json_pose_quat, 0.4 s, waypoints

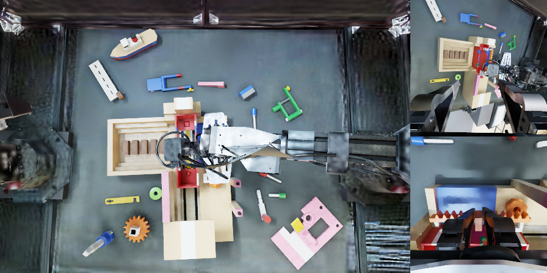R 38 -34 95, -1 -2 -100, -100 -7 1, 10. L 59 255 393, 12 -49 -86, 19 -84 50, 61. Camera 0 1 699, 12 0 -99, 1 -100 0
{"right": {"position": [0.038, -0.034, 0.095], "rotation": [0.011, 0.731, -0.683, 0.006], "gripper": 0.010}, "left": {"position": [0.059, 0.255, 0.393], "rotation": [0.259, 0.959, 0.108, 0.033], "gripper": 0.061}}

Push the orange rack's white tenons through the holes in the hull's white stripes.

{"right": {"position": [0.038, -0.027, 0.094], "rotation": [0.001, 0.731, -0.683, -0.002], "gripper": 0.000}, "left": {"position": [0.060, 0.255, 0.392], "rotation": [0.257, 0.960, 0.106, 0.032]}}
